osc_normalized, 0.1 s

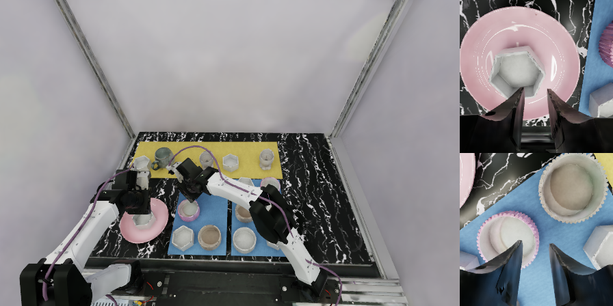R 322 143 89, 32 49 -81, 84 -55 0, 30. L 240 311 107, 46 0 -89, 1 -100 0, 24. Camera -121 -54 885, 65 4 -76, 4 -100 -2

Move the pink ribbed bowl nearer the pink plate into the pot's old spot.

[0.000, 0.000, 0.006, 0.000, 0.000, 0.000, 0.27, 0.000, 0.000, 0.000, 0.000, 0.000, 0.000, 0.44]
